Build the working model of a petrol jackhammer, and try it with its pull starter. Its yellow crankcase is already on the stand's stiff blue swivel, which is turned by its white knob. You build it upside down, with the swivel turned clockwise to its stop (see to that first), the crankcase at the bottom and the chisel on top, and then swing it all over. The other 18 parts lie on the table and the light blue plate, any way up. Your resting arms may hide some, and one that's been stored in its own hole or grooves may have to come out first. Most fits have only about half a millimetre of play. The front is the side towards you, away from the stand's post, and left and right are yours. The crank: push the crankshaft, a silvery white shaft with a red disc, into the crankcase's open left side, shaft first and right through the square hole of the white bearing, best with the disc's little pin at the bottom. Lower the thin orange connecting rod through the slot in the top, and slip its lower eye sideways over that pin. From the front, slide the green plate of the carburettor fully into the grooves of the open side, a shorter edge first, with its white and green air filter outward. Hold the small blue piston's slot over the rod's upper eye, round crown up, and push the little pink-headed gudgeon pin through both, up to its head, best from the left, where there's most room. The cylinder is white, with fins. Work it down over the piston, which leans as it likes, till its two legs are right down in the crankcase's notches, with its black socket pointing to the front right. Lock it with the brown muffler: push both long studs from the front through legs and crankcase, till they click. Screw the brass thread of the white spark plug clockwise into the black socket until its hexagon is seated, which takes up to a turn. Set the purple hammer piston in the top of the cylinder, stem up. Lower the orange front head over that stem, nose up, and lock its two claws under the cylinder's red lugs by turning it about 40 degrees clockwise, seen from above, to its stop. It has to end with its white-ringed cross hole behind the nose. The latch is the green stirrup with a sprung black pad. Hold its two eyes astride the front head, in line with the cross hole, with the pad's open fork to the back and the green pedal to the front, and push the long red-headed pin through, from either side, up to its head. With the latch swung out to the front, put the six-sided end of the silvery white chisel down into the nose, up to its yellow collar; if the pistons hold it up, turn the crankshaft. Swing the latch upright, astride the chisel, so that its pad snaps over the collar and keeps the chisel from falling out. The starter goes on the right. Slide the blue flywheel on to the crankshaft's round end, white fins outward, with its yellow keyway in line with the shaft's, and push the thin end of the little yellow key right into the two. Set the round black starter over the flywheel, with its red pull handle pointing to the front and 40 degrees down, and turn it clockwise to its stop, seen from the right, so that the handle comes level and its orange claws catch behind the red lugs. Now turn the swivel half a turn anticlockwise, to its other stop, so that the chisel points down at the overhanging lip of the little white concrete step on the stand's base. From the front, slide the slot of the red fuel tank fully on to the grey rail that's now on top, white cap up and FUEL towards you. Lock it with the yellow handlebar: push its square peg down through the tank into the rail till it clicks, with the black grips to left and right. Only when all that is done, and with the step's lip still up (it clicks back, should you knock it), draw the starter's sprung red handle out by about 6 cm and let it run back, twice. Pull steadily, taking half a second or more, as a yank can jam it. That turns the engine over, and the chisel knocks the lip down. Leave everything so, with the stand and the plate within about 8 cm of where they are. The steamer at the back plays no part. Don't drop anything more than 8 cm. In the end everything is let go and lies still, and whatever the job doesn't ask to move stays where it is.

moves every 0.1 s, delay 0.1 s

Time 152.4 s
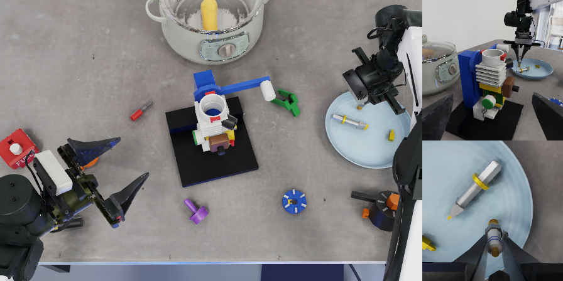C566 R586709368500600499463501593013 L467664317577512562563497422079

hold
hold
hold
hold
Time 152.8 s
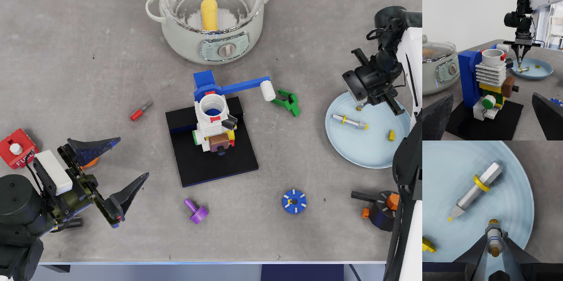C566 R586709368500600500463501593013 L467664317577512562563497422079

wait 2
R497485503502498502490
R493471506505497503490
R480473513514490507490
R469483517522484510490
R463491518527481511490
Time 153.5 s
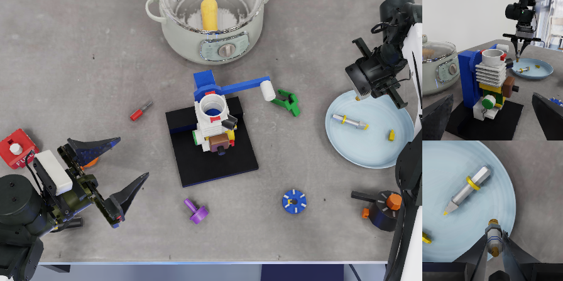C566 R582701369495599510458489590013 L467664317577512562563497422079

R463492517529480511490
R464491509529480509490
R463490503529479508490
R461487496531478508490
